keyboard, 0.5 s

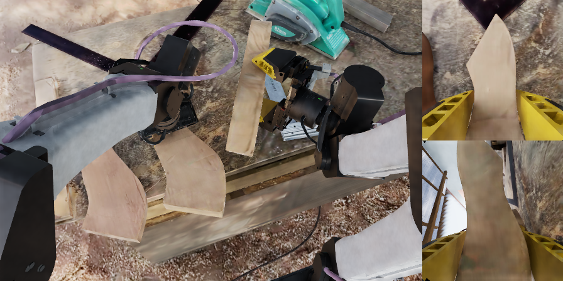R 88 450 375, -79 9 61, -4 98 -20, 85. L -86 547 349, -9 90 42, 93 -7 36, 62. Camera 595, 1 87 48, 100 -1 0

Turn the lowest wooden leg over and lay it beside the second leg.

R> x41 L> a1 f13 w1 x41
